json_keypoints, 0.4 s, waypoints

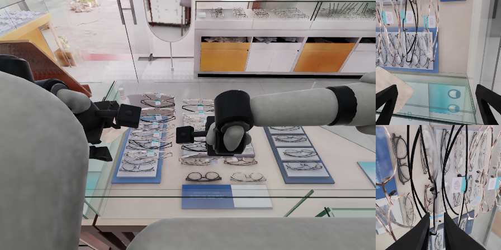R 411 -17 242, 48 -1 -88, 88 -1 48, 15. L 354 250 315, 17 -17 -97, -99 0 -17, 89. Base. Camera 64 61 668, 70 1 -71, 0 -100 -1
{"right": {"points": [353.6, -16.1, 347.0, 395.4, -16.6, 233.1, 426.6, -16.9, 250.1]}, "left": {"points": [333.9, 270.6, 431.2, 300.5, 250.3, 305.4, 407.7, 250.0, 324.1]}, "base": [0.0, 0.0, 0.000]}

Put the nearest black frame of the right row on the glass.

{"right": {"points": [354.2, -15.9, 346.9, 402.8, -16.4, 236.7, 420.4, -16.6, 246.3]}, "left": {"points": [333.9, 270.6, 431.2, 300.7, 250.4, 305.3, 407.8, 250.1, 324.1]}, "base": [-0.2, 0.0, 0.000]}
